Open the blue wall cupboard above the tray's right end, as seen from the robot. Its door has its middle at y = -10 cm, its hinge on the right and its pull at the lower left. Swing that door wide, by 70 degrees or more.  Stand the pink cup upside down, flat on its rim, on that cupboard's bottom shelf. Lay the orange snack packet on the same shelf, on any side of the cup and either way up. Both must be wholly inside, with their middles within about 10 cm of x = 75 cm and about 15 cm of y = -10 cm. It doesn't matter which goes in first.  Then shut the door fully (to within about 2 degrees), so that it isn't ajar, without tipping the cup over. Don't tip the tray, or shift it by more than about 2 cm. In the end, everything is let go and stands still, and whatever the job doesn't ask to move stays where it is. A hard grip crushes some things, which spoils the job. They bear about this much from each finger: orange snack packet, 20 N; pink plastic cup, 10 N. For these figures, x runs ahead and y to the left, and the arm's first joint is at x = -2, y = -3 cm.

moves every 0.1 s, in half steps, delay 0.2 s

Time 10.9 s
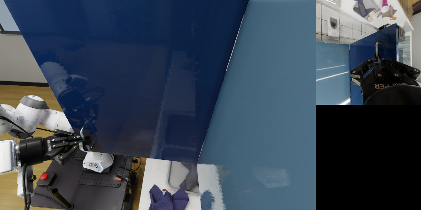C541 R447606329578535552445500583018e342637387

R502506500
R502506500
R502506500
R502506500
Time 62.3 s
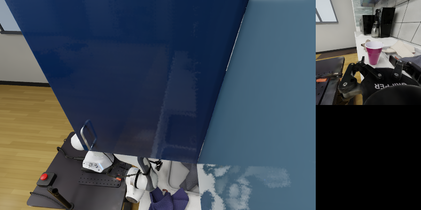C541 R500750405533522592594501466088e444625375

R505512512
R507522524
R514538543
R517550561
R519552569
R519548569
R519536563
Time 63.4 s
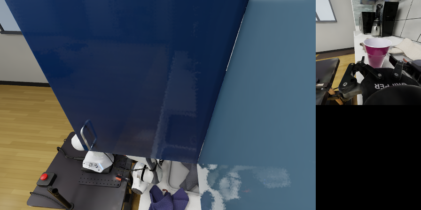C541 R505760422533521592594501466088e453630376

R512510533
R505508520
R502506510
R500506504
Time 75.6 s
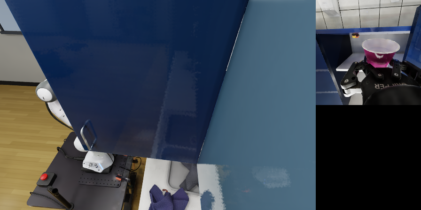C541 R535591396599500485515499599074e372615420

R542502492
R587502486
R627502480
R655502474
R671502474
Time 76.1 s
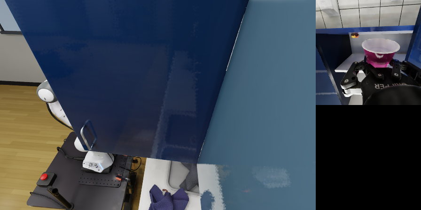C541 R542591395599500485515500599074e379612417

R667500474
R657496476
R635492481
R617492484
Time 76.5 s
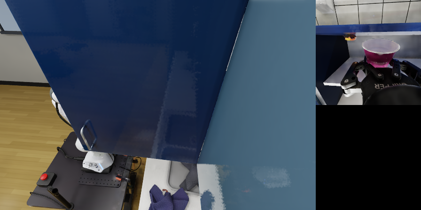C541 R564593391599502485515501599074e399607410

R595492487
R582494488
R560498489
R542502490
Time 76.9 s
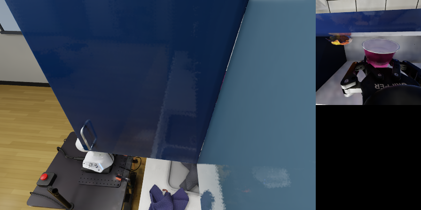C541 R580595389599502485515501599074e414608408

R522504493
R506506496
R494508500
R484512503
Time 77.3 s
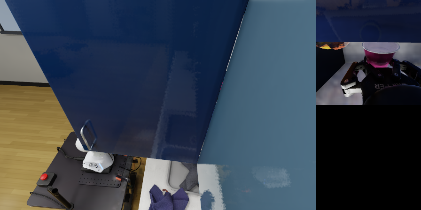C541 R585596388599501484516502599074e420609407

R480514505
R478516505
R478512503
R478510503
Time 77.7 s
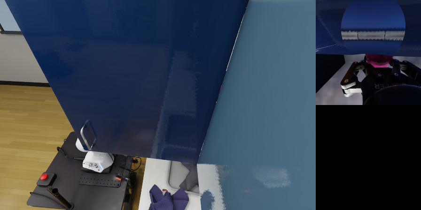C541 R585597388599499484516502599074e421609406

R480510503506500502500
R480510503506500502500
R480510503506500502500
R480510503506498502500
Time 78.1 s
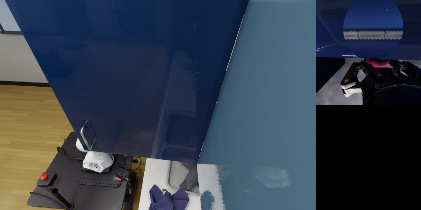C541 R585597388599499484516502599074e421609406

R482510503506498504500
R484508503
R490506500
R496504500
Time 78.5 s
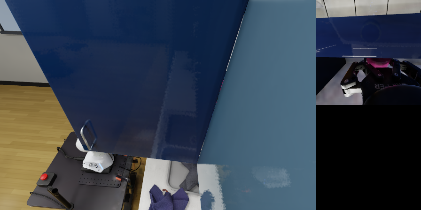C541 R583598389599499484516500599074e419608406

hold
R504502500
R506502498
R506502498
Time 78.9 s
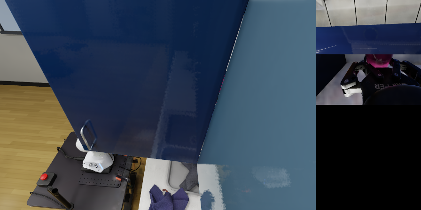C541 R582598389599500485515500599074e417608406

R506500498
R506500498
R506500498
R506498498
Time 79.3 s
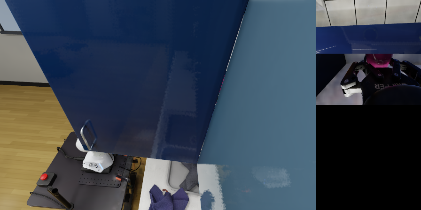C541 R582598389599501485515500599074e417608406

R504498500
R504498500
R504498500
R504498500500502498514
R504498500500502498514
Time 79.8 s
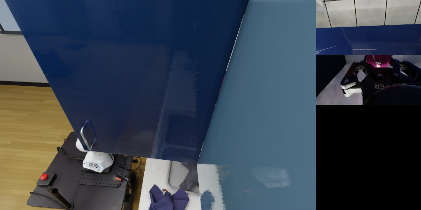C541 R582598389599501485515499599074e417608406

R504496500498500498512
R504492500
R502490500
R500492500
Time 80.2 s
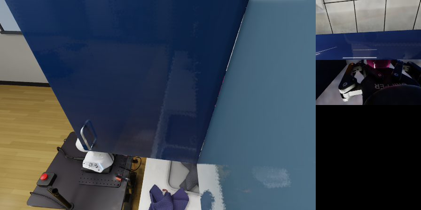C541 R583599389599502485515498599088e418608406

R500494498
R500496498
hold
hold
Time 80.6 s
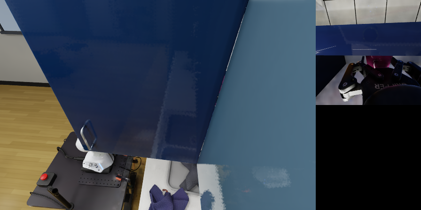C541 R583598389599501485515500599088e418608406

hold
R488498505
R478496505
R458494508
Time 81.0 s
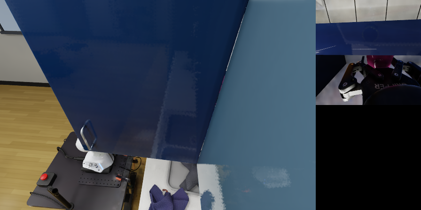C541 R583598388599501485515500599088e418608406

R438492511
R413492514
R395494517
R373498520
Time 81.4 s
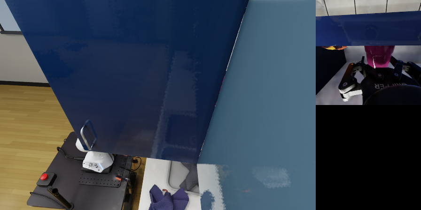C541 R580595389599499485515500599088e414608407

R359502523
R343508526502500506500
R331512526500500508500
R319516527500500510500
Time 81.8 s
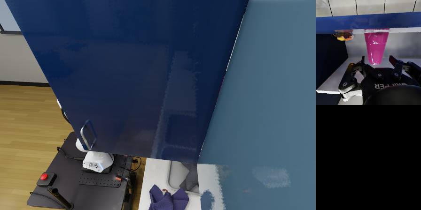C541 R565591392599497485515499599088e400608409

R311520527498500510500
R333524522496500510500
R357530519496500510500
R404536511496500510500
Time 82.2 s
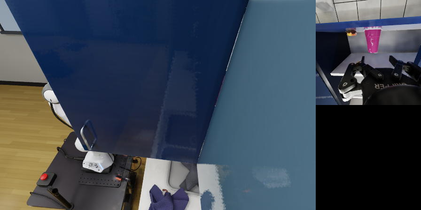C541 R543587396599496485515498599088e380611415

R442538503498502508500
R472536499498502508500
R488534497500502508500
R492530498500502508500
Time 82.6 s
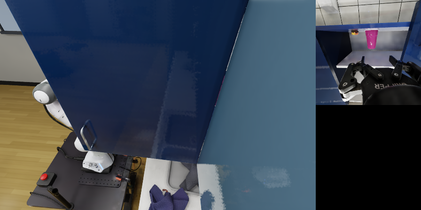C541 R532588397599497485515499599088e368616419

R492526498500500506500
R490518500
R490510502
R492504502
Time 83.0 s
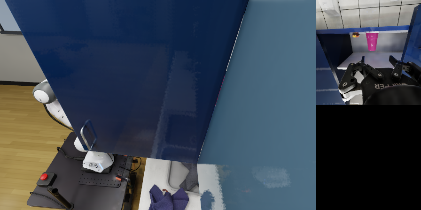C541 R532591397599500485515498599088e367617420

R494500502
hold
hold
hold
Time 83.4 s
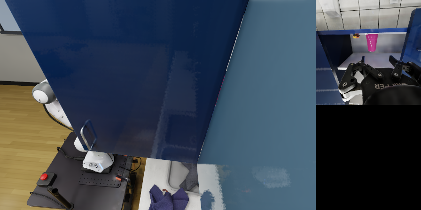C541 R530592397599500485515500599088e366618421

R504500498
R476500491502498506460
R447500483504496510460
R388498467509492518460
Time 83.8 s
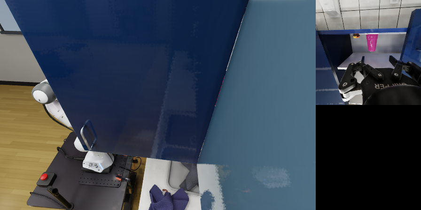C541 R530592397599501485515500599085e363619422

R340494458511490521460
R303496454513488523460
R286500454513488525460
R283510453511488527460
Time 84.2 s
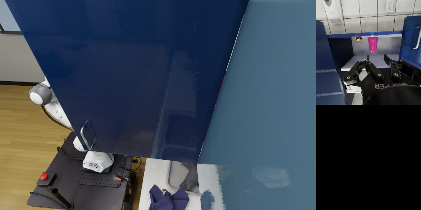C541 R515590392599512491509495599047e353629427

R291516448513490529469
R301516442515490529478
R311510437517492529487
R320502425517492523500
